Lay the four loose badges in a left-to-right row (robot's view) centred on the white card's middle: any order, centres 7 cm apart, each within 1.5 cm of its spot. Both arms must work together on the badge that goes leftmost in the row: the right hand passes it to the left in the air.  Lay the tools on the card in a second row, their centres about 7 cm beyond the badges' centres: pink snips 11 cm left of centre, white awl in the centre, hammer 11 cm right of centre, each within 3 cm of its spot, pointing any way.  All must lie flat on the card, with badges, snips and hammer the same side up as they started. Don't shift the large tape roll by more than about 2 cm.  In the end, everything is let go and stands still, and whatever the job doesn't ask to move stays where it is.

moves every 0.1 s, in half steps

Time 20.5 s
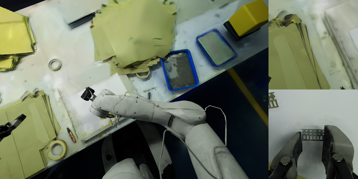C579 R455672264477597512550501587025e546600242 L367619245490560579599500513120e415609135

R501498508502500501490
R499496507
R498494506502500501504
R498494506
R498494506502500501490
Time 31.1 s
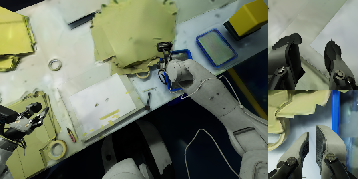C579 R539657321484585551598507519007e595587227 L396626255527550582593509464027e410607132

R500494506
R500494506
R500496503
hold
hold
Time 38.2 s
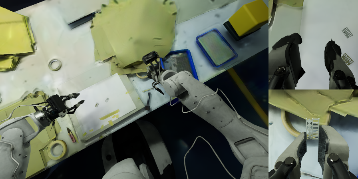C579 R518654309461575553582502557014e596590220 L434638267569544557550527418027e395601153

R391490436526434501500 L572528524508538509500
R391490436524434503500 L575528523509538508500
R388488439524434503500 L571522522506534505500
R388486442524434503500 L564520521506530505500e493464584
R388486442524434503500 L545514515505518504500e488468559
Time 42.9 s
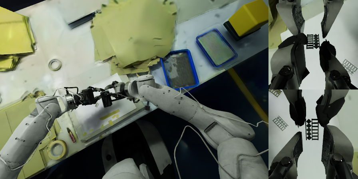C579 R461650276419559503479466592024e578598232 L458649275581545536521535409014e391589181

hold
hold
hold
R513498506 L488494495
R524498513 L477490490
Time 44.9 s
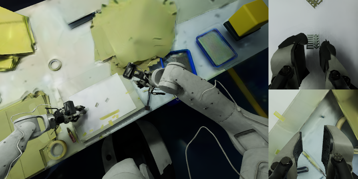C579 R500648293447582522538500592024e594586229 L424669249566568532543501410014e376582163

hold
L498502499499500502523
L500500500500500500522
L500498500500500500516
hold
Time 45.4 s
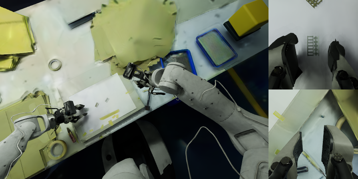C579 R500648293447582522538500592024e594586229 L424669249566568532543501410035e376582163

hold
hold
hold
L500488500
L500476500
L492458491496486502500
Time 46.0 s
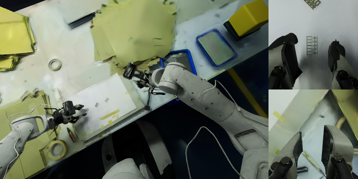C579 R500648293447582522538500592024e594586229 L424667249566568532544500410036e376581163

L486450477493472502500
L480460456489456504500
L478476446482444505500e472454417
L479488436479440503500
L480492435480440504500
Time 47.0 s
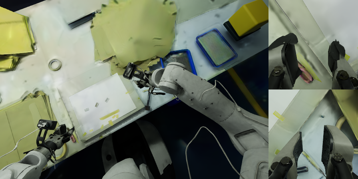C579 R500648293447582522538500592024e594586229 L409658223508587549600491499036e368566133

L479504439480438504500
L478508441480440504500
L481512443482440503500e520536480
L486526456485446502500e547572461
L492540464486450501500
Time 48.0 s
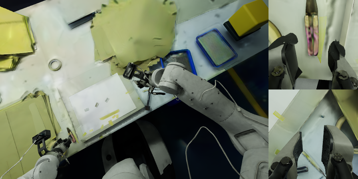C579 R500648293447582522538500592024e594586229 L403667209480594528582501557036e387587120

hold
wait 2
L499516502
L500530500
L500550497498498499500
L501562496e555540489
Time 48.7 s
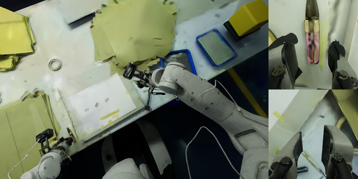C579 R500648293447582522538500592024e594586229 L403673209480594529582500557036e390590120

L502552494e556538488
L502536491
L500516497
L500504500
hold
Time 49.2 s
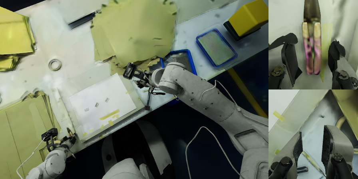C579 R500648293447582522538500592024e594586229 L403679209480594528582500557036e396594118

hold
L498502499500498500473
L498502499500498500473
L501502498500500500483
L501502498500500500492
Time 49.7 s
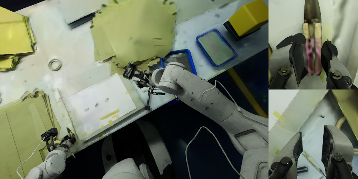C579 R500648293447582522538500592024e594586229 L403679209480594528582500558018e396594118

L501502498500500500492
L501502498499500502492
hold
hold
hold
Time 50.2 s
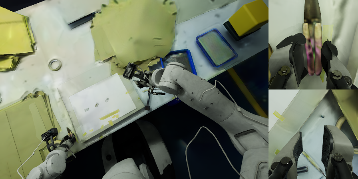C579 R500648293447582522538500592024e594586229 L403679209479594528582501558018e396594118

hold
L501486498
L501472498
L502436510501510498490
L501408520503518500490e478480494
L506404563503544503490e470490525
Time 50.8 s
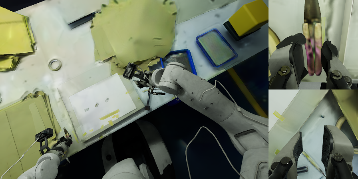C579 R500648293447582522538500592024e594586229 L404667210484595528588501548018e392591120

L517418592503564500490
L515446622506570502490
L517474632505570504490
L521490633503570503490
L520488635504570501490
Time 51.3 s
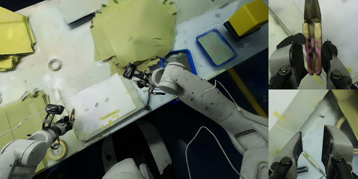C579 R500648293447582522538500592024e594586229 L411659238505594533599500485018e386594142

L520498632503570503490
L518504631503568503490
L515526604502558501490
L508546579502550501490
L501552538500526503490
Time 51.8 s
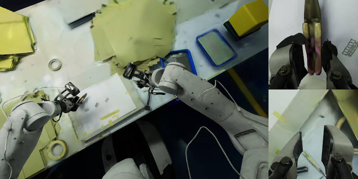C579 R500648293447582522538500592024e594586229 L416667262521594527578500437018e389594169

L497542516500506503490
L497526503
L500510503
hold
L499498504
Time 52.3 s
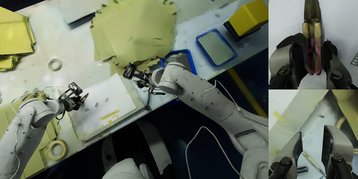C579 R500648293447582522538500592024e594586229 L415672263521594526577500436018e391594171

L499496504
L499496504
L500496503
hold
hold
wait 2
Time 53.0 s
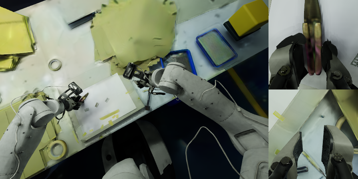C579 R500648293447582522538500592024e595586229 L415671263521594527577501436018e391594171

R510500506500500500511 L500500500500500500514
R521502513500500500511 L498500499500500500514
R548508534497514497507 L498488499500500500511
R567512548494530498500 L500478500
R586514560493550496500 L500446503508502491500
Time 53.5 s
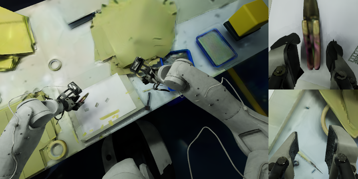C579 R511649301451583528552502585035e596584228 L416668263522594527577500436030e389593169

R592516562491562498500 L499418504517506483500
R593516560490566496500 L485396492527510476500
R593518560490566496500 L479384482531512471500
R589516559490566496500 L449398458531510471500
R589516559489566498500 L433412443532510470500
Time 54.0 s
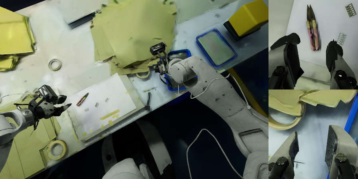C579 R535653317476587543591505541035e596586227 L411642259547576545570500428030e378586154

R586512562490566499500 L423446433527510473500
R586512565491566498500e460530521 L426464435523508477500
R585514564491566498500e451528529 L440480444515504483500
R582516564492566501500 L449484455509502489500e479456463
R576528559492564501500 L467490471505500494500e475454480
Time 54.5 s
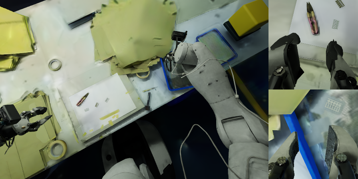C579 R559657333505591542598503482035e585591234 L396633246561559553565501424030e372577138

R567540551491560498500 L476498479
R537552530493546499500 L492500491
R517554517494534500500 L498500496
R502542504496516502500 Le488474505
R496526502 Le483470507
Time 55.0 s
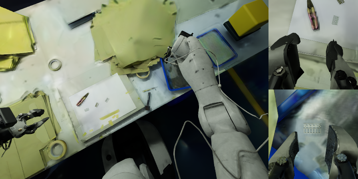C579 R567668338518592534588501453035e572593242 L394633244561558554566501425030e370572137

R496512502
R497506500
hold
hold
hold
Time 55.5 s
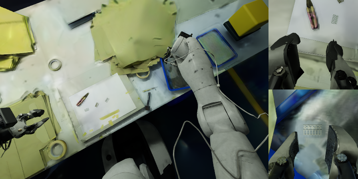C579 R567669338517592534588501453035e572593242 L394633244561559553565501424030e369570137

hold
hold
hold
hold
R498510499
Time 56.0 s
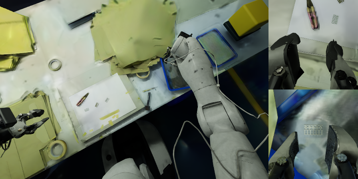C579 R566670339517592534588501453035e571594242 L394633244561559553565501424030e369570137

R497518497
R497530495
R498536496
R498528496
R498512499
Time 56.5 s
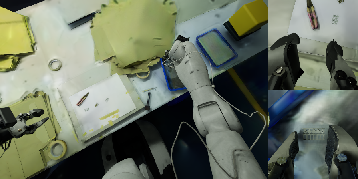C579 R566676338517592534588501453035e568595242 L394633244561559553565501424030e369570137

hold
hold
R500504497
R500502497
R500502497
R500502497
R500502497
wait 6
R501502498498500499483
R501502498498500499483
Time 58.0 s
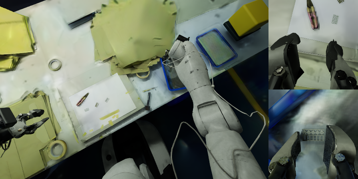C579 R566676338518592534588501452029e568595242 L394633244561559553565501424030e369570137

R498502499500500500489
R497502500500498500493
R497502500500498500493
R497502500500500500493
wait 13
R498490499
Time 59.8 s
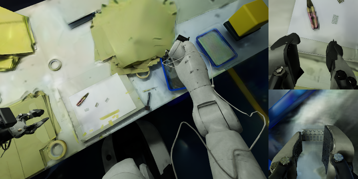C579 R566676338518593534588501452025e569595242 L394633244561559553565501424030e369570137

R498476499
R493442499501490498490
R489412501503480500490
R458412479504468498490
R426426457504460498490
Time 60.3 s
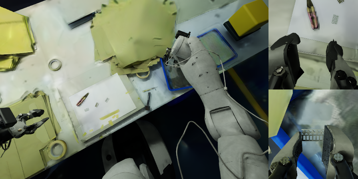C579 R559661333511593535594501467025e579593238 L394633244561559553565501424030e369570137

R398460434504456498490e536510459
R393482430504456498490e517518462
R386496424502456501490
R386494427502456501490
R387496425501456498490
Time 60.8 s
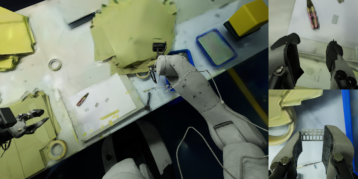C579 R532659314498593537600501505025e583595231 L394633244561559553565501424030e369570137

R389494427503458500490
R385494425503456500490
R383494427503456500490
R380494427502456501490
R382492428503456503490
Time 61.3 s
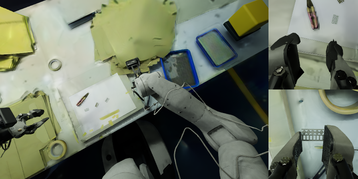C579 R503659293484593533591500542025e579599230 L394633244561559553565501424030e369570137

R383492430504458501490
R383492427503458500490
R388500431502458501490
R394510439503460503490
R423532457503468503490e463506512
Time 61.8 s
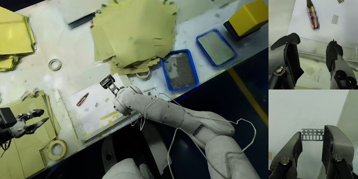C579 R477662275473593525570501571025e568603232 L394633244561559553565501424030e369570137

R446548474502474501490e474504509
R478548494503484500490
R490538502503494500490
R499522507
R496508507
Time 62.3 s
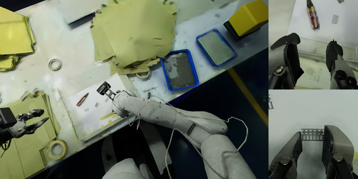C579 R472672271472593522563501578025e564604232 L394633244561559553565501424030e369570137

R495498509
R496496507
R496494507
R496494507
R498494506
R499496504
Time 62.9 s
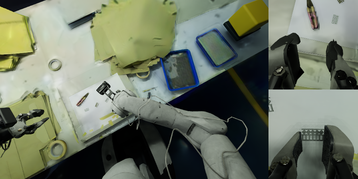C579 R472672272471593523563500578025e564604232 L394633244561559553565501424030e369570137

R499498504
hold
hold
hold
hold
R500500500500500500514
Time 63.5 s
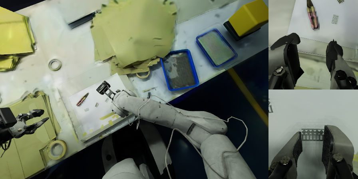C579 R472671272471593523563500578026e564604232 L394633244561559553565501424030e369570137

R500500500500500500508
R500500500500500500505
hold
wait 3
R500486500
R500472500
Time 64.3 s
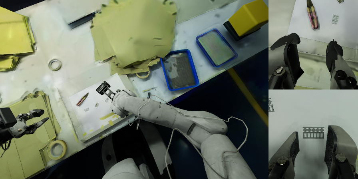C579 R472671272471593523563500578033e564604233 L394633244561559553565501424030e369570137

R525446498497514500500
R551428497494530498500
R593444491488548495500
R624468486484558494500
R645492481483562493500e591466476
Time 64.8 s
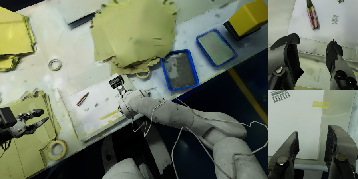C579 R489659271482595524584503553033e575600232 L394633244561559553565501424030e369570137

R645498481483564493500e589460471
R634506484485558492500
R619512485485552492500
R588530481487542494500
R560544483490534496500
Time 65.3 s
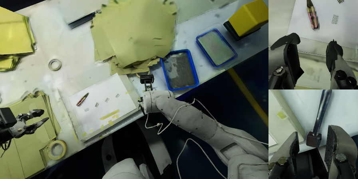C579 R521662268498599517600501505033e588599217 L394633244561559553565501424030e369570137

R527540487493518499500
R509530492496506499500
R500514497
R501506496
R500502497
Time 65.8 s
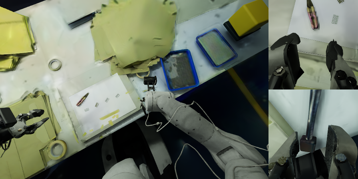C579 R524667267500599515600500500033e587602212 L394633244561559553565501424030e369570137

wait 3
R498516499499504502500
R500530497500508500500
R503550497498508499500
R503564497498506499500
R500552494
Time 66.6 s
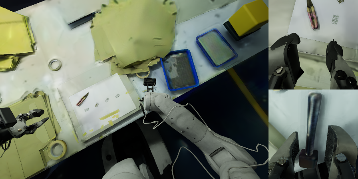C579 R523675268501599515600500496033e583605209 L394633244561559553565501424030e369570137

R500534494e478518473
R501516498e486512480
R501506496
hold
hold
hold
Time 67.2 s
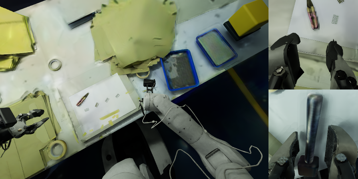C579 R523680267501599514600500495033e580607206 L394633244561559553565501424030e369570137

R503500500500502500467
R502500501500502500467
R500500500500500500480
R500500500500500500488
R500500500500500500488
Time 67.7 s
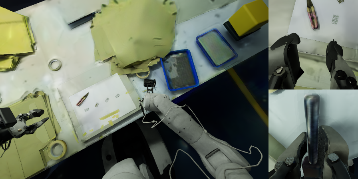C579 R524680267501599514600500494013e581607206 L394633244561559553565501424030e369570137

R500500500500500500488
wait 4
R500488500
R500476500
R493444505502494501490
R489418506502488501490
R460410521503462500490
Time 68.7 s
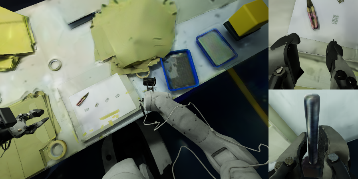C579 R521668267499599513600501502013e583604212 L394633244561559553565501424030e369570137

R433416531503440500490
R411442547504432498490
R397468556506432500490
R387488550503432500490
R384494547502434501490
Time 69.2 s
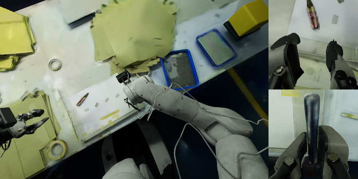C579 R497659276492599511581500559013e574596237 L394633244561559553565501424030e369570137

R384496547500434500490e407480573
R384496547500434500490e404468573
R390502553503436500490
R393512550502438501490
R420534534500448500490
